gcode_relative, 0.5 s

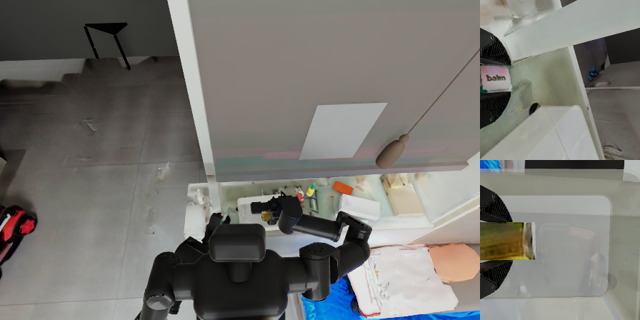R 347 -166 28, 12 13 -98, 99 5 12, 45. L 357 67 23, 75 -29 -59, -40 -92 -6, 33. Camera -130 4 1331, 53 -3 -85, -5 -100 0

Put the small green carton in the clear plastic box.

T1 G91 G1 X-0.9 Y0.3 Z-1.0 A0.0 B0.0 C0.0 S60.3
T2 G91 G1 X0.0 Y0.0 Z0.0 A0.0 B0.0 C0.0 S18.6
